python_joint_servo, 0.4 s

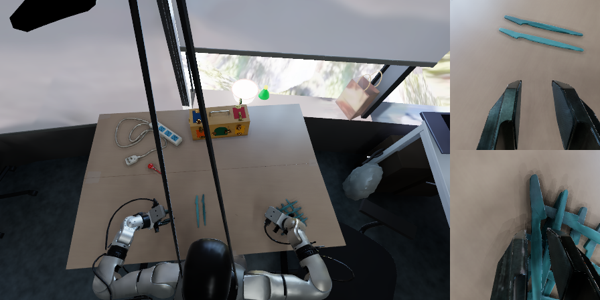R joints -12 -84 18 -18 29 37 42, 244 -250 32, 32 22 -92, 85 -49 18, 18. L joints 24 79 18 -15 -46 7 -55, 214 203 77, 39 -68 -61, -87 -49 -2, 27. Camera 42 -28 1021, 47 3 -88, 9 -100 1
right.servo_j([-0.217, -1.458, 0.312, -0.312, 0.514, 0.643, 0.729])
right.gripper.move(0.018)
left.servo_j([0.426, 1.373, 0.316, -0.255, -0.799, 0.128, -0.956])
left.gripper.move(0.027)

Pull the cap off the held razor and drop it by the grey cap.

right.servo_j([-0.231, -1.408, 0.365, -0.292, 0.461, 0.637, 0.696])
left.gripper.move(0.028)
